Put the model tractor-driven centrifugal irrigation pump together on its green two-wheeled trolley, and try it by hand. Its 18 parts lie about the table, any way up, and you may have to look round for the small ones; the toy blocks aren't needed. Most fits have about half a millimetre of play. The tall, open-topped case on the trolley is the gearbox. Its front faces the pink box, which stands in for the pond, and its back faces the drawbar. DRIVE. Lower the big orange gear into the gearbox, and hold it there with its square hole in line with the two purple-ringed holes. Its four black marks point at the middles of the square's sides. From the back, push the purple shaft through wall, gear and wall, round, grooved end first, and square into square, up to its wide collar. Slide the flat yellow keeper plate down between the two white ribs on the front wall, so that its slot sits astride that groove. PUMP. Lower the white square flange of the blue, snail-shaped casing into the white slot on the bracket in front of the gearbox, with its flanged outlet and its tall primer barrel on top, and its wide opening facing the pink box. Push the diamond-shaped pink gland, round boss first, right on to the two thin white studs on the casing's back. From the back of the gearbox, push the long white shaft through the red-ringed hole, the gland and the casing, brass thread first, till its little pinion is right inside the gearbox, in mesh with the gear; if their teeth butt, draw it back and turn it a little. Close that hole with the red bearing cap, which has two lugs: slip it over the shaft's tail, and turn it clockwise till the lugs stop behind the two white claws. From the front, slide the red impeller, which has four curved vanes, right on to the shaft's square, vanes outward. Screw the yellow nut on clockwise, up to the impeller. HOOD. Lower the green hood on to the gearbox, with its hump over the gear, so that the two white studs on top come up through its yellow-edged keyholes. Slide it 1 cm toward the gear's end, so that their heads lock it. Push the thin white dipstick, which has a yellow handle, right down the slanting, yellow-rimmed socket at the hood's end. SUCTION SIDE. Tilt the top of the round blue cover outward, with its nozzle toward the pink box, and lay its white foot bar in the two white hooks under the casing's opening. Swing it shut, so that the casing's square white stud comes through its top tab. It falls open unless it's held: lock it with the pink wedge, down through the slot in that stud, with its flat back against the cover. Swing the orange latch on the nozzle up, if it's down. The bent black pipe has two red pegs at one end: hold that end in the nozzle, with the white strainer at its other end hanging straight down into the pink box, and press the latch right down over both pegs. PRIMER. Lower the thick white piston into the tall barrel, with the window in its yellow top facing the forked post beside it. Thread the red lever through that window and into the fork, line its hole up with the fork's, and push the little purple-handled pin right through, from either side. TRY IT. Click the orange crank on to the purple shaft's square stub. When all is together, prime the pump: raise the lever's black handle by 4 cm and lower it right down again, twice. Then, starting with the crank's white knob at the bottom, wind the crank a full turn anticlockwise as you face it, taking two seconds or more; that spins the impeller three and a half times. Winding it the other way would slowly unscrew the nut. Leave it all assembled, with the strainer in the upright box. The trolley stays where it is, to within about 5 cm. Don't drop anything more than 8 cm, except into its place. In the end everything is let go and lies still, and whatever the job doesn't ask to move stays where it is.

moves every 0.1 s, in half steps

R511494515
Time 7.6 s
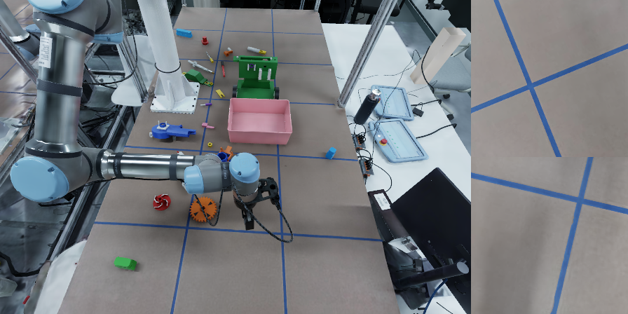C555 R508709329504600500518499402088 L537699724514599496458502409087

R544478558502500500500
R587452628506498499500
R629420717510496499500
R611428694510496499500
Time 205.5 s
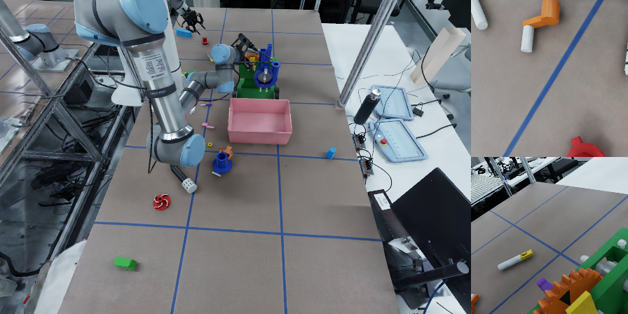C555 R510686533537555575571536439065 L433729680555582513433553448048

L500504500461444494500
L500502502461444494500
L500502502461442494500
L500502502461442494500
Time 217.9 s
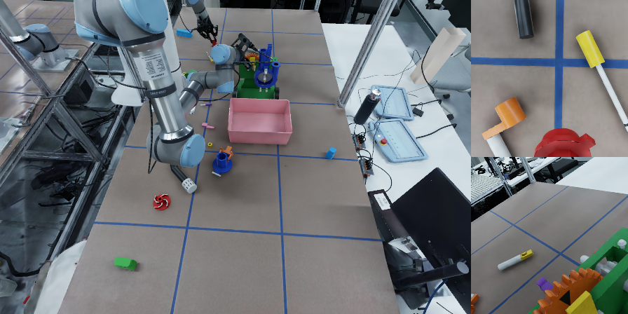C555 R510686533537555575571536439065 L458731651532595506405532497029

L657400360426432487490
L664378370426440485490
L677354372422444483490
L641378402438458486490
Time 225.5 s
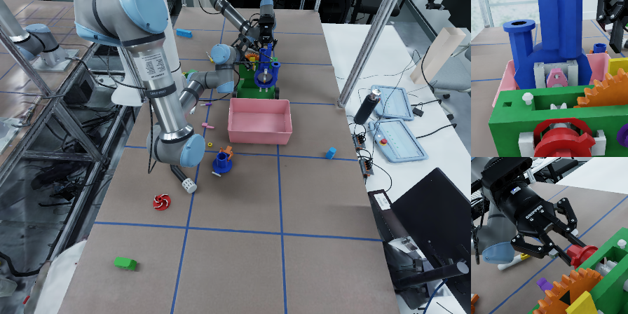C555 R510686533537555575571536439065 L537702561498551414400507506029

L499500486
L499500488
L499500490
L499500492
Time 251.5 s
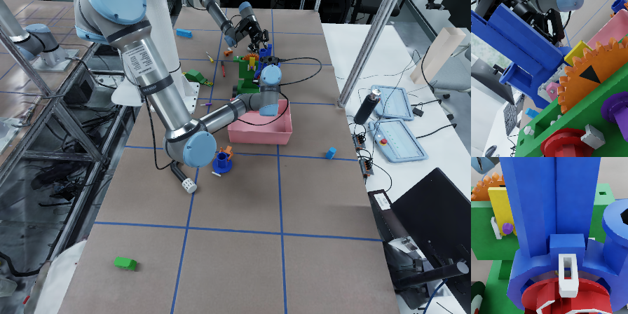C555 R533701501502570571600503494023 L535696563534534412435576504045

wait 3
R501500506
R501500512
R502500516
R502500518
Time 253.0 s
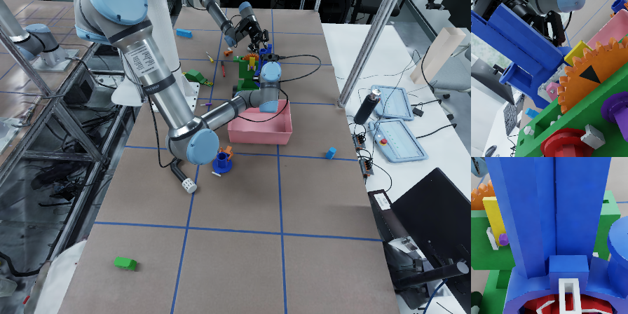C555 R534701506502570571600504494023 L535696563534534412435576504045

R501500510
R501500508
R501500508
R501500506
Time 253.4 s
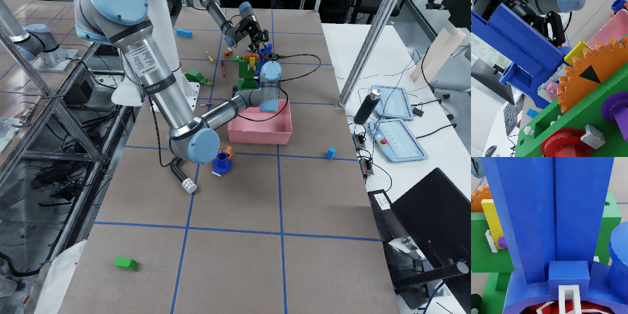C555 R534701508502570571600504494023 L535696563534534412435576504045

R501500506
R501500508
R501500508
R501500508
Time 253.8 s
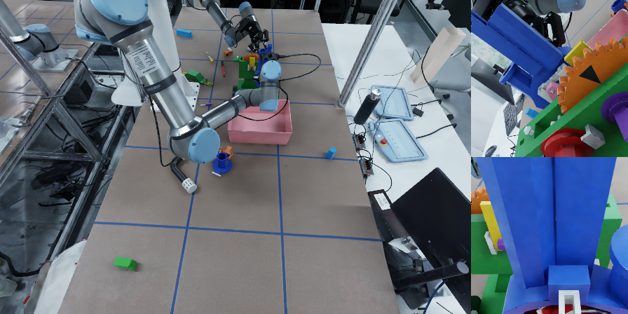C555 R534701508502570571600504494023 L535696563534534412435576504045

R501500508
R501500508
R501500506
R500500504
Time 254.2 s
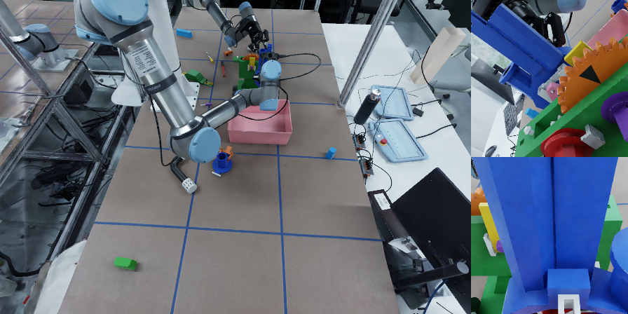C555 R534701509502570571600504494023 L535696563534534412435576504045

hold
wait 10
R498500502500500500523
R498500502500500500523
R498500502500500500523
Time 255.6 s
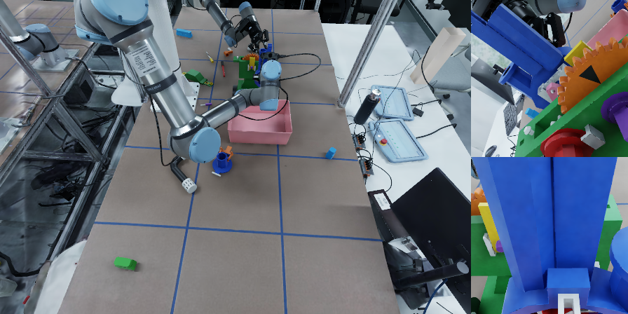C555 R534702509502570571600504494024 L535696563534534412435576504045

R498500502500500498523
R498488496500500500521
R499476490500500498505
R498468484
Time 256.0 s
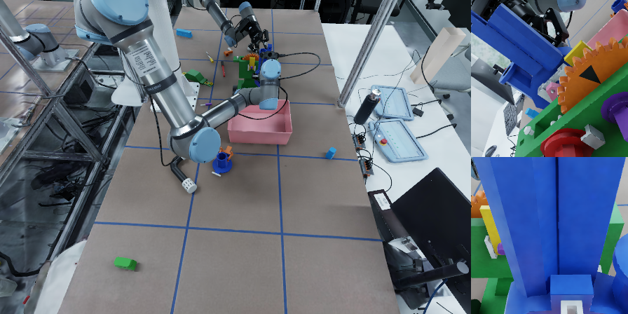C555 R534700510502570571600503494046 L535696563534534412435576504045

R500462476
R501460474
R502470478
R502478484
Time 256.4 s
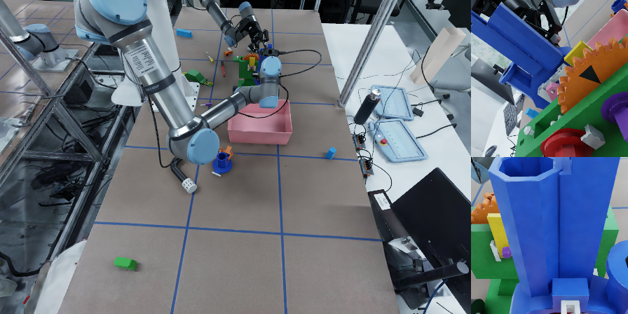C555 R533697508502570571600503494046 L535696563534534412435576504045

R503488488
R501494492
R501496494
R501498494
R502498496
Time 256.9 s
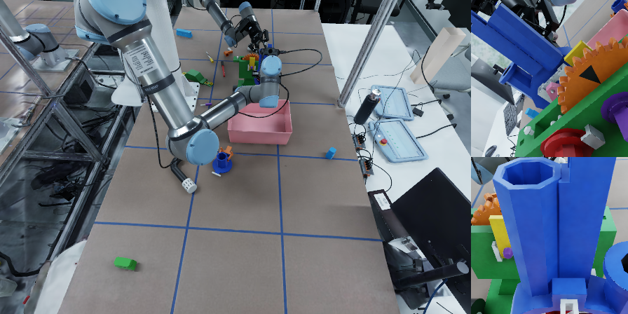C555 R534695507503570571600503494046 L535696563534534412435576504045

R502500496
hold
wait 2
R493508491498502502500
R474526464494504503500
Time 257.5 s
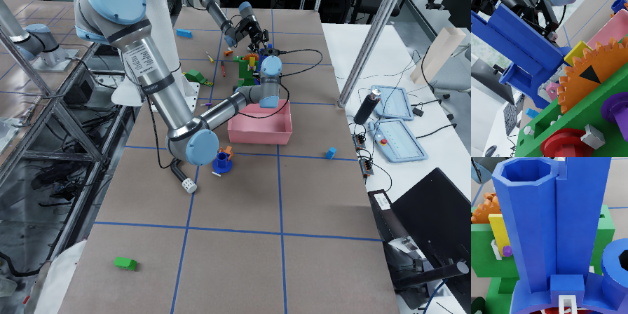C555 R534695505503571571600503493046 L535696563534534412435576504045

R446552423488510503500
R412576376478514504500
R373594331470518505500
R344596294462522506500
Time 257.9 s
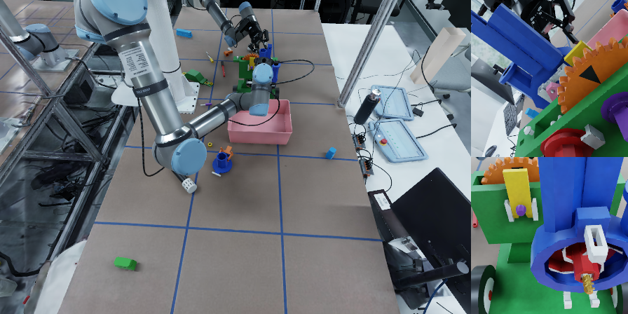C555 R525703492505576565599504488046 L535696563534534412435576504045

R369572332468516505500
R354558317464516503500
R345540308462516504500
R334524297458514504500
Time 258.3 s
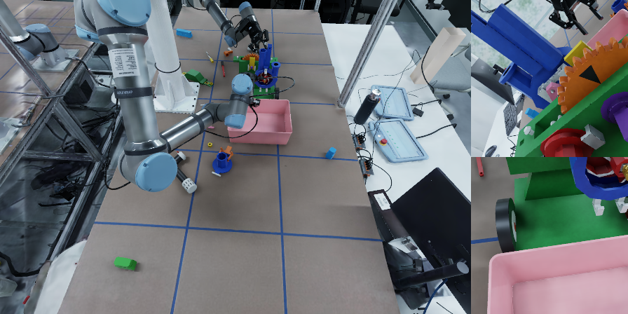C555 R507711469508585553598503480046 L535696563534534412435576504045

R368514340466512503500
R375500351468510503500
R393490374470508503500
R414488398476506502500
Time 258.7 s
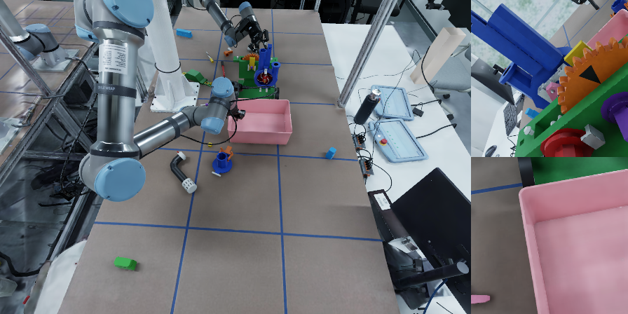C555 R492712450510591540597501475046 L535696563534534412435576504045

R439490430482504502500
R462492457490502501500
R480496480
R489498491
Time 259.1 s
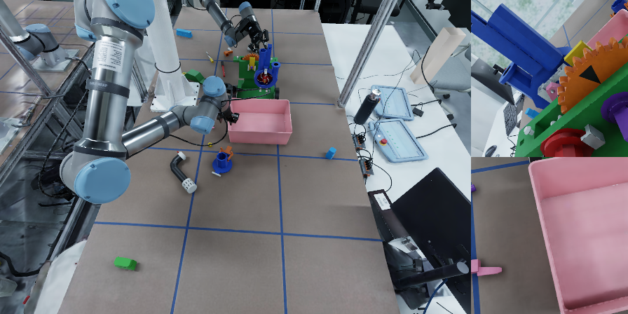C555 R486711443510593534596500473046 L535696563534534412435576504045

R494500497
hold
hold
hold
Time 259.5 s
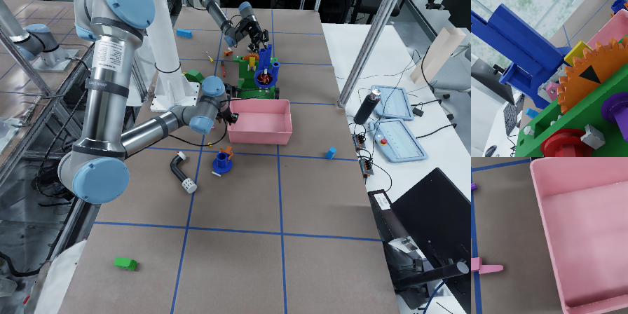C555 R485711443509594534596500473046 L535696563534534412435576504045

hold
R490518497494494501500
R462560486478480500500
R426610465456460502500
R390648442438438504500
R370656426430426505500
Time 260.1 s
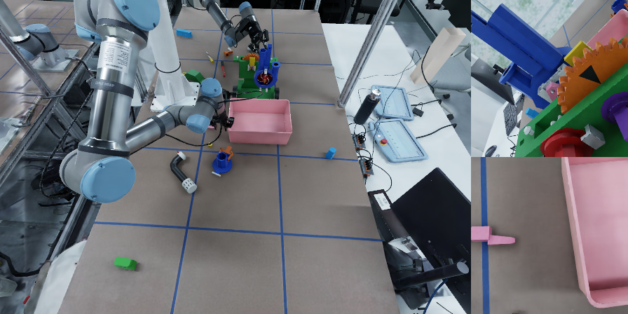C555 R478722439505598521599498487046 L535696563534534412435576504045

R382632427438432506500
R412590444456448504500
R446552463472468503500
R472526481486482501500
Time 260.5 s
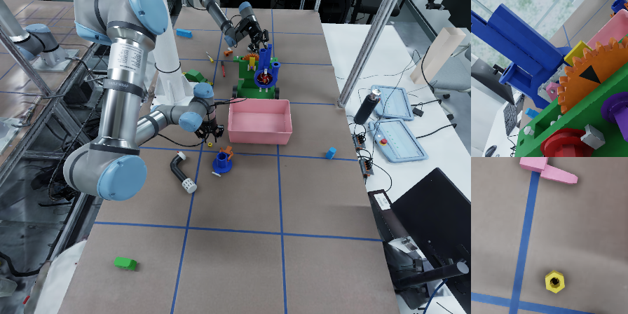C555 R466735432501600500599499511046 L535696563534534412435576504045

R487512489494492501500
R495506494
hold
hold
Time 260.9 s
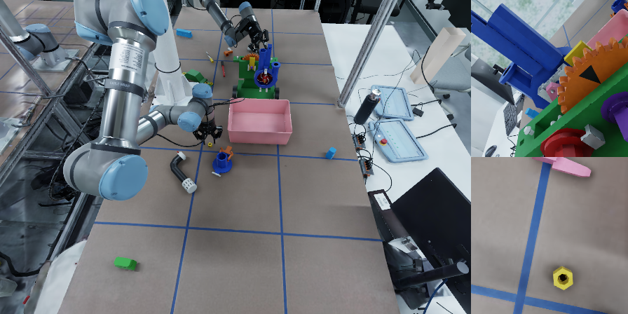C555 R465736431501600499599500514046 L535696563534534412435576504045

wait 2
R500532516500496500500
R497588551502486500500
R493616569504482500500
R492602563504484500500
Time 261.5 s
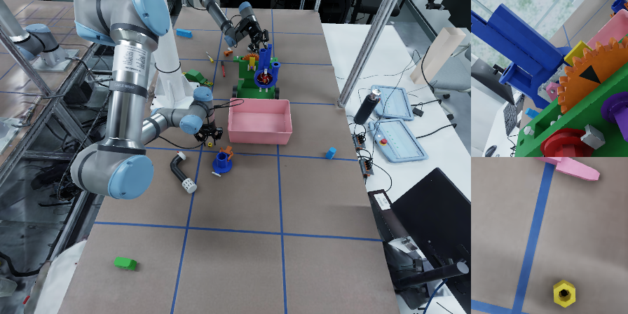C555 R465744435501600499598500518046 L535696563534534412435576504045

R492572547502488500500
R495540529502494500500
R498520516
R499508510
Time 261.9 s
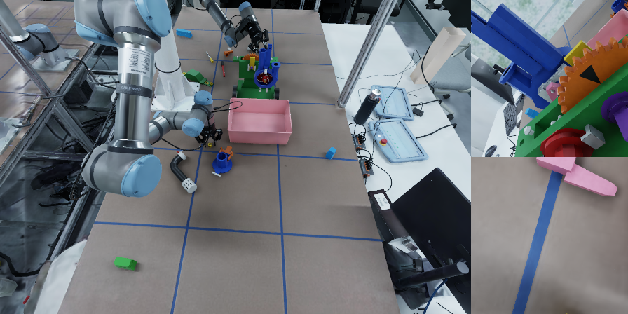C555 R464751439501600500598499521046 L535696563534534412435576504045

R501504508
R501500506
hold
hold
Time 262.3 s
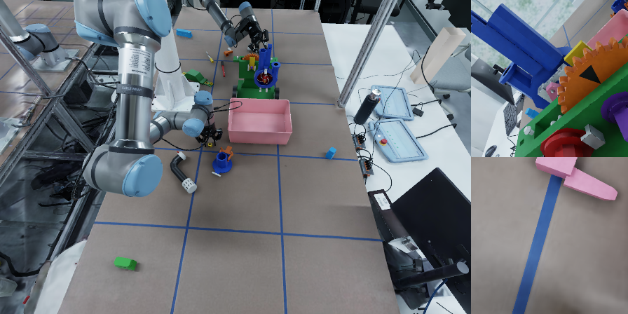C555 R464751440501600500598499521046 L535696563534534412435576504045

hold
hold
hold
R500498498500500500460
R500498498500500500460
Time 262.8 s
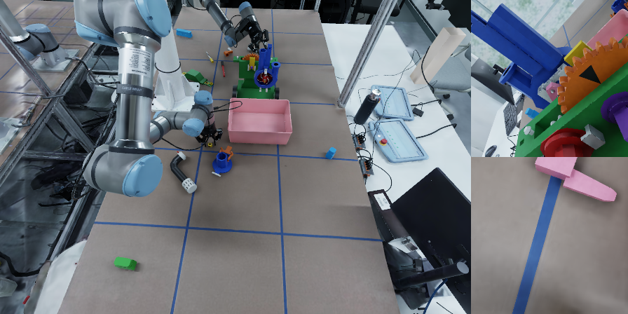C555 R464751440501600500598499521046 L535696563534534412435576504045

R500500498500500500460
hold
R500500498500500500465
R500500498500500500479
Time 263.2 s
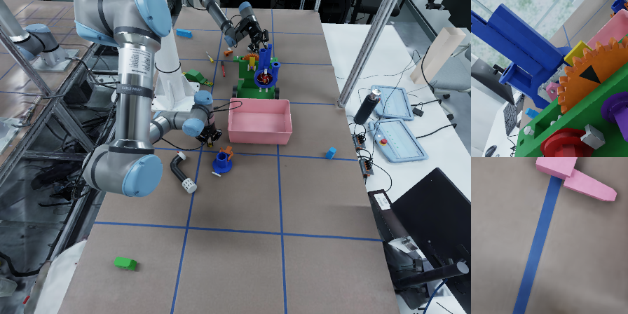C555 R464751440501600500598499521020 L535696563534534412435576504045

R500500500500500500481
R500500500500500500480
R500488500500500500481
R500476500
R500466500
R500458500
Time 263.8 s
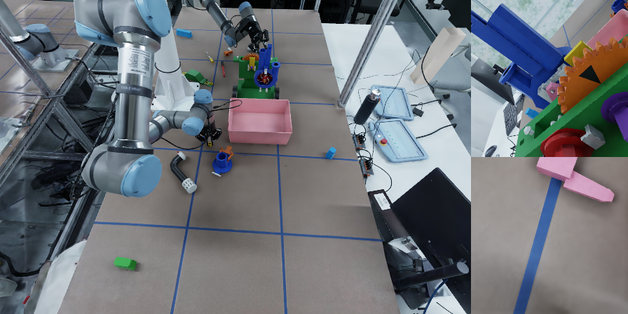C555 R464749440501600500598499521020 L535696563534534412435576504045

R500454500
R500464500
R500474500
R500486500
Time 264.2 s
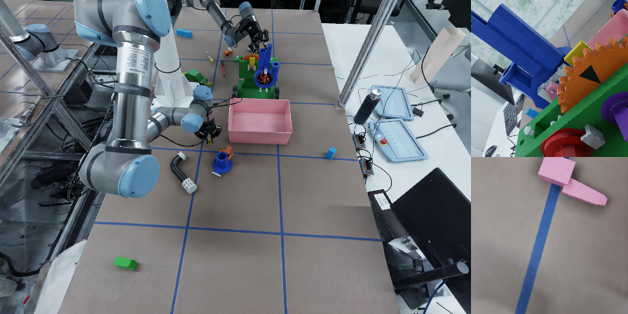C555 R464744440501600500598499521020 L535696563534534412435576504045

R500492500
hold
hold
hold
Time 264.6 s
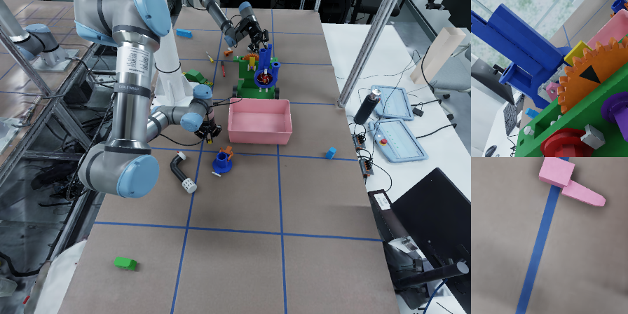C555 R464743440501600500598499521020 L535696563534534412435576504045

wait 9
R498500500
R494502499498504504490
R485504493495510513490
R475504488492518521490
R466504483489528531490
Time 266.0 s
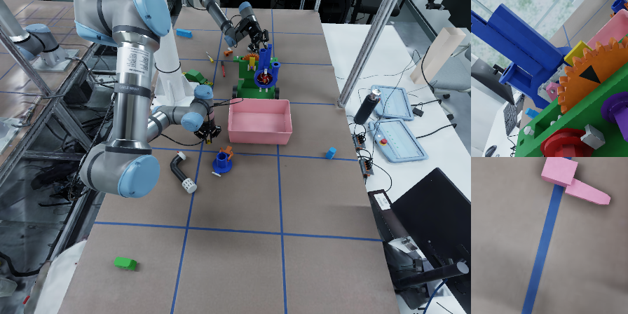C555 R462744439496600499598504518020 L535696563534534412435576504045

R458498482488538539490
R448492483484546546490
R443480487483556554490
R439468496482564560490
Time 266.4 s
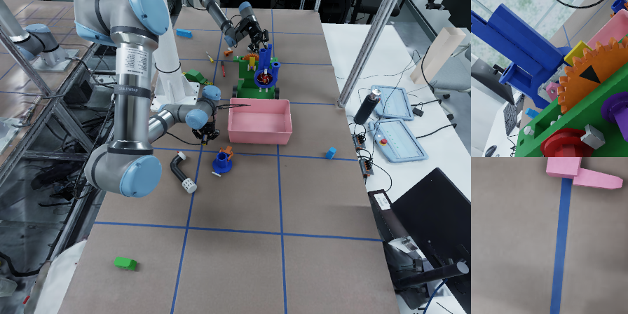C555 R456743437477597495597523500020 L535696563534534412435576504045

R438452508480574564490
R442434524478582568490
R452414543479590572490
R466396564479596574490
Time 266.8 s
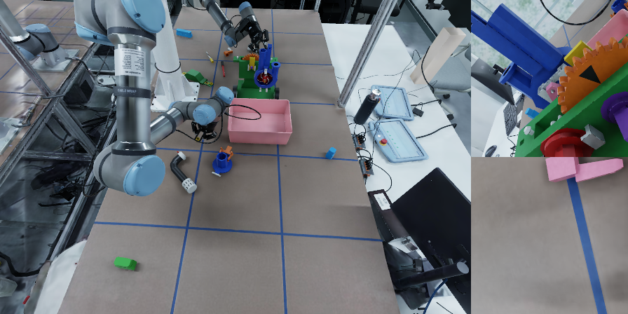C555 R449737439450587499582547467020 L535696563534534412435576504045

R486380586479602576490
R510364606481606578490
R536352623483610578490
R567344636485612578490
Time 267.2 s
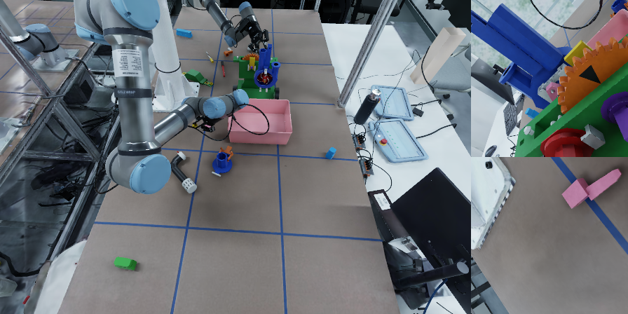C555 R448721451428567520542563435020 L535696563534534412435576504045

R596338645489614575490
R627338647491612573490
R650338642495610569490
R671342630498606564490
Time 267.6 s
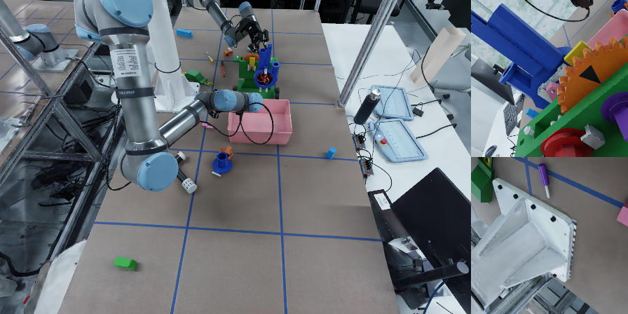C555 R461702468428546551487565425020 L535696563534534412435576504045

R684350615502600560490
R688360598505592554490
R687372580507584548490
R675386562508574541490
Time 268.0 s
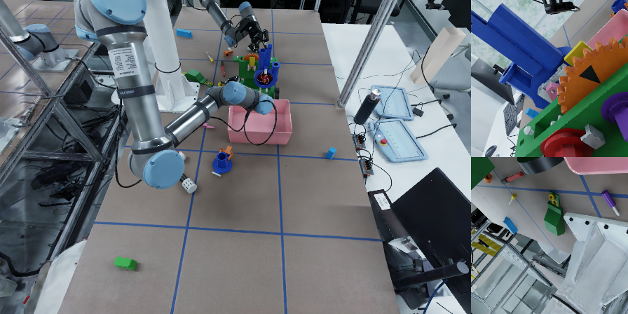C555 R482685481444530578446557439020 L535696563534534412435576504045

R655404545507564533490
R630422532506552525490
R596444519506538518490
R563464510503524512490
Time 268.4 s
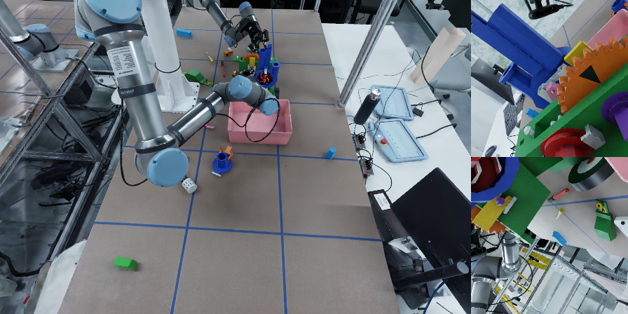C555 R498675486460522589427551455020 L535696563534534412435576504045

R539478504503514506490
R520488502500508504490
R512494499
R508496499
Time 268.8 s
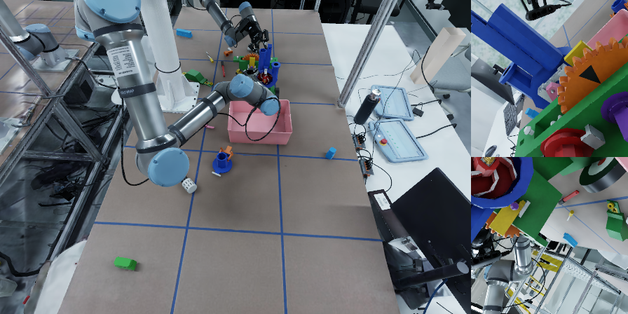C555 R501674487463520591424550458020 L535696563534534412435576504045

R506498497
R504498498
hold
hold
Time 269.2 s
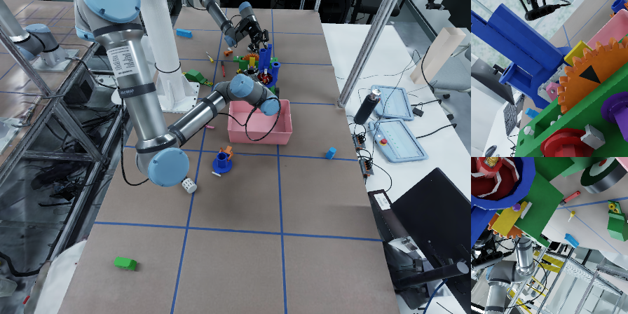C555 R502673486464520591423550459020 L535696563534534412435576504045

hold
R507506505502502504490
R530520521506512518490
R562542542509526535490
R598570561513542553490
R629600572515556569490
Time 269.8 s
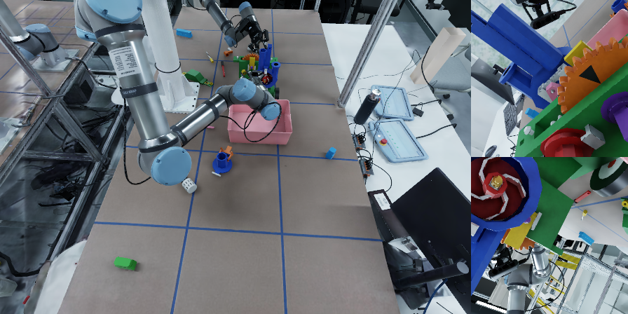C555 R508677490471513595414541468020 L535696563534534412435576504045

R650626572515564577490
R653642562515566577490
R639640547513562569490
R608618532509550553490
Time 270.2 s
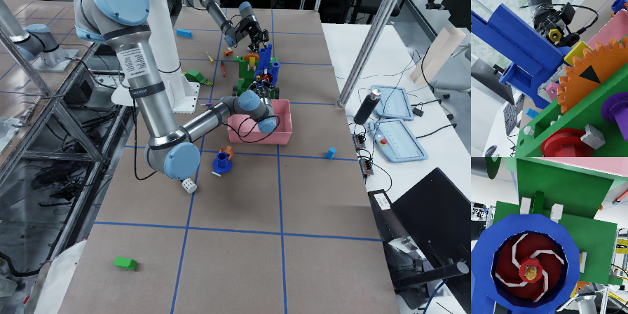C555 R526692498495502600401513495020 L535696563534534412435576504045

R570584519505534536490
R539552510504520522490
R519530506503510512490
R506516503501504506490
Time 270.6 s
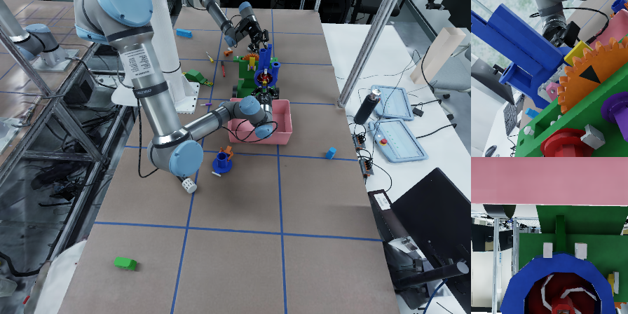C555 R533700499507500600400501507020 L535696563534534412435576504045

R500508504
R498504504
R498504504
R498502502
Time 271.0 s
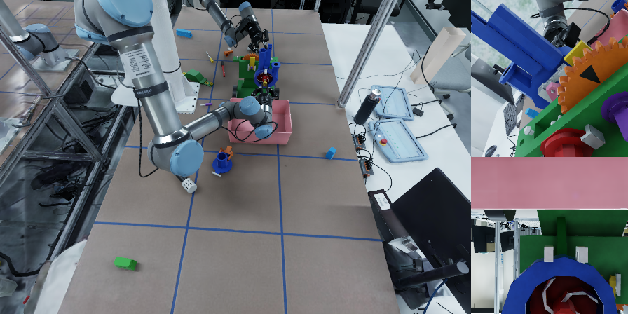C555 R534701499507500600400500507020 L535696563534534412435576504045

hold
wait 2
R498500500498500462490
R500500500495500426490
R500498500493500390490
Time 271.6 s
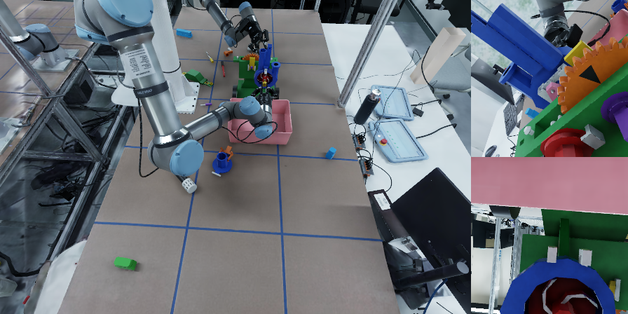C555 R533701500507500600401513507020 L535696563534534412435576504045

R500498500491500368490
R500498500490500356490
R500500500490500350490
R502500498489500348490
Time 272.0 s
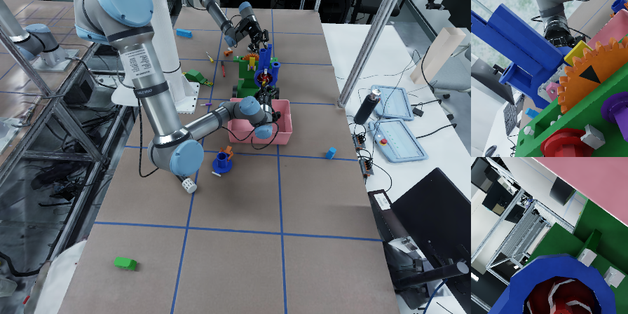C555 R533701500507500600424565505020 L535696563534534412435576504045

R502498498489502346490
R502498498491502346490
R502498500491502346490
R500498500491500346490
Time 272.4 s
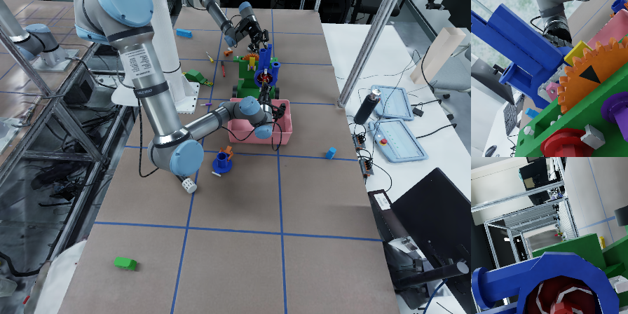C555 R533701500507499600479598502020 L535696563534534412435576504045

R500500498489500346490
R500502498489502346490
R500502498489502346490
R500500498493502384490
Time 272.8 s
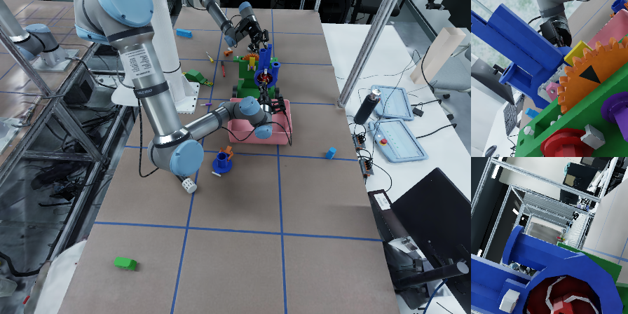C555 R533701500507499600535594498020 L535696563534534412435576504045

R500500498494500420490
R500500496498500456490
R500500496498500478490
R502500496499500490490
